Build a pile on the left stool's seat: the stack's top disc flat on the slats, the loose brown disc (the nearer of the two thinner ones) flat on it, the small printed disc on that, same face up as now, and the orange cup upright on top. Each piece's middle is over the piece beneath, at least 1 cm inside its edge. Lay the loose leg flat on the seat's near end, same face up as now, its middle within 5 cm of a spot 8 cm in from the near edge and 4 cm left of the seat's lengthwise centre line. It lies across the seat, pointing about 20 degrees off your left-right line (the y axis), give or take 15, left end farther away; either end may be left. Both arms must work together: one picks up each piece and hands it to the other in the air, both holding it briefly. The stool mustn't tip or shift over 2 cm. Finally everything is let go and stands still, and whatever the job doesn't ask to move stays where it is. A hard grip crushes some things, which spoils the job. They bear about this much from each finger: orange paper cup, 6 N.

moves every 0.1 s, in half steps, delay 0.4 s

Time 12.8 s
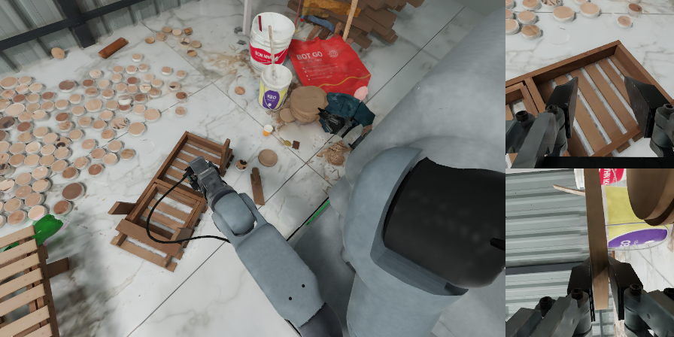C561 R591695430430500571500600500013e674622334 L471679344455555571577484561040e561624221

R440482460500486500490 L500494500518494484500
R438482461499486501490 L501494501518494484500
R440482463499486501490 L497492500518492484500
R438480461500484500490 L497492500519492485500e497496494
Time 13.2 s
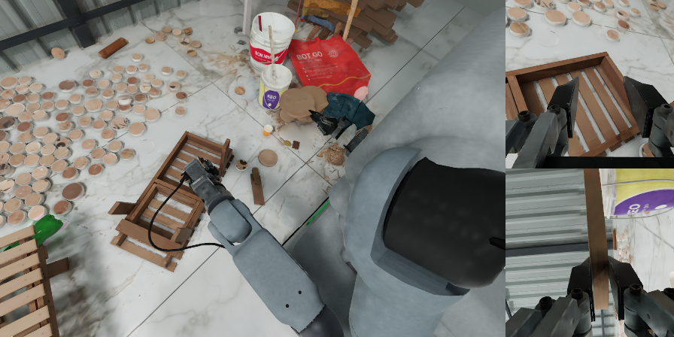C561 R579691423423500564500600500013e675621333 L471677345458549576572466561039e562624220

R435478464500484500490 L497492500521494484500e492494488
R437480466500486500490 L503496500518496484500
R435480464499486501490 L500492500518494484500
R435480464499486501490 L499490501521492484500
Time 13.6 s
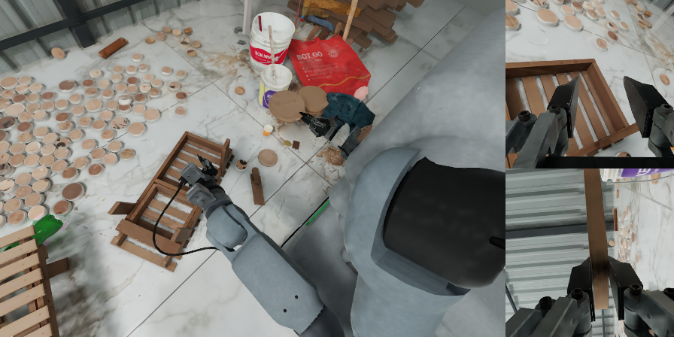C561 R567688415417500556500600500013e675621334 L471675346459543581564450559039e563624220

R434478466500486500490 L497492500521492484500e496496493
R434478466500484500490 L497494500518492484500e488494487
R434478466500484503490 L503496500516494485500
R435478467500486503490 L506494503518494484500
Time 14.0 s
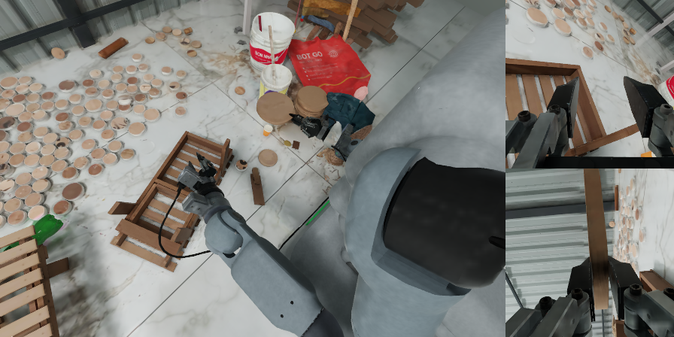C561 R555684409412501548501600500013e675622335 L471673347461535585555435553039e563624220

R435480467500486500490 L501492501519494483500
R434480466500486500490 L497490500521494484500e492498494
R434478468499486501490 L496490501521492484500e486496491
R432478467499484501490 L501494504518494484500
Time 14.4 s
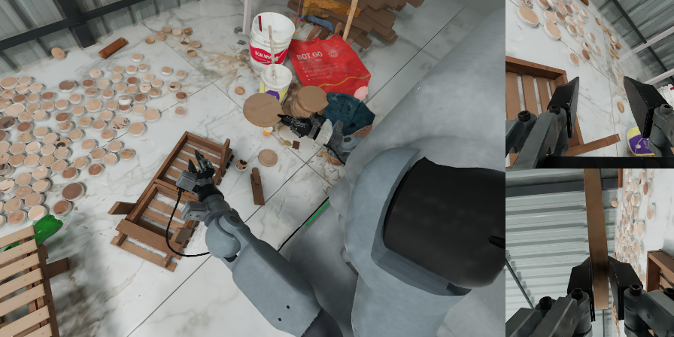C561 R540680402407500538500600500013e672624338 L472670347460527587543421544039e563623220

R432478470500484503490 L504492504519494485500
R432478470499486501490 L500490503521494484500
R432482470500486500490 L497490503521494484500e489500497
R434478468500486500490 L494488503519492485500e483498491
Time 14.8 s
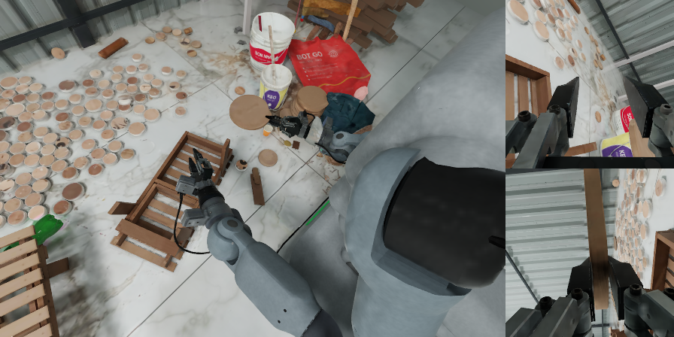C561 R528676396404501528501600500013e668626341 L471668347458519589531411534039e563623220

R433478471500486500490 L503492506518494484500
R432478470500486503490 L503490506521494484500
R431478471500486503490 L498490504521494484500
R432484472499486499490 L497490503519494485500e489500497
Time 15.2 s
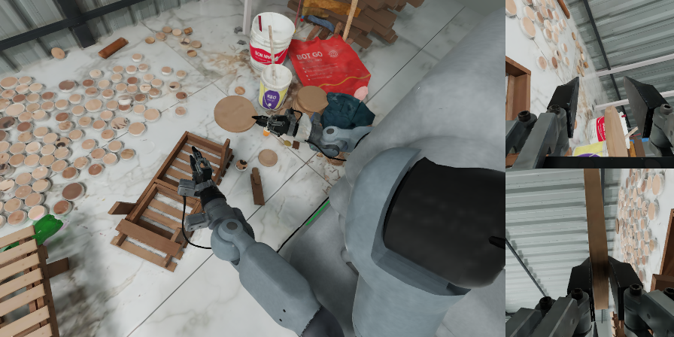C561 R516673391402501520501600500013e663629345 L471666348455512589520405523039e564624221

R433484474499484499490 L497490503518494487500e479498489
R433482474499484501490 L504494504513496488500
R436484477500488500490 L503496503509498492500
R443488479500488500490 L500496503507498496500
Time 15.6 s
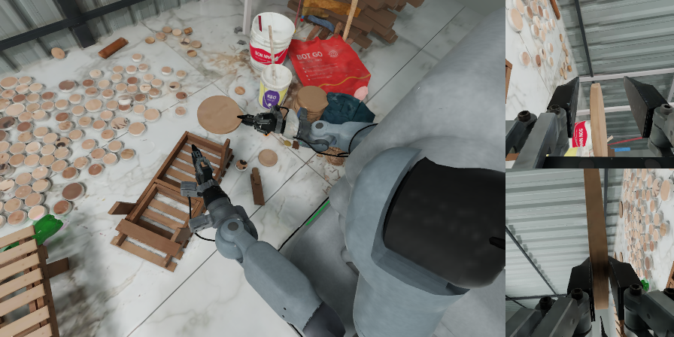C561 R503669386401500510500600500013e655633349 L471664349452505588508401510039e565625222

R457490482500490500490e471504534 Le477496486
R465494488500494500490e477500534 Le470492481
R471498486500494500490
R475498487499494499490
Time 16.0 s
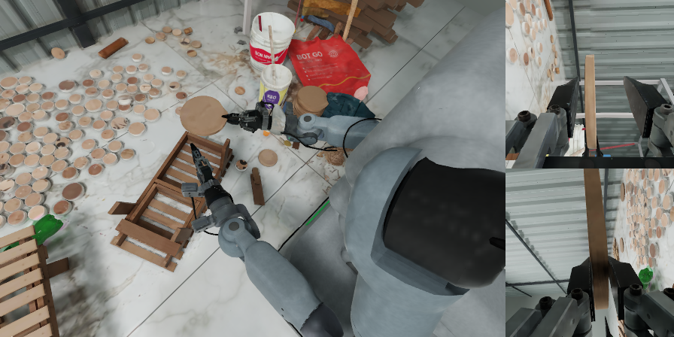C561 R490665382400500500500600500013e647635353 L471663349450501587501400501039e563625221

R478498490499494499490
R481496491 Le478494485
R485500492e490498522 Le477492483
R486500491500496500490e493496525
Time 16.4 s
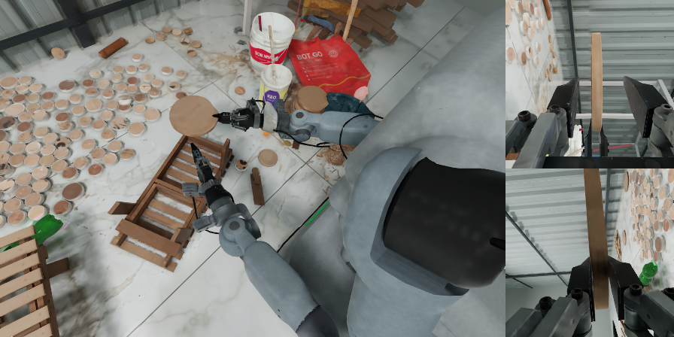C561 R483663380400500496500600500013e642636358 L471663350450500587500400500039e560624220

R486500491
R485498492500496500490
R489500491
R493502493
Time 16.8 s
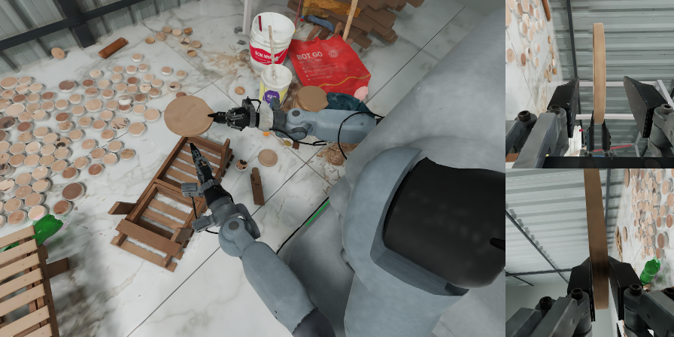C561 R480662379400500494500600500013e639636361 L471662349450500586500400500039e558624219

R497504494e499498511
R497504494e499498511
R499502496
hold
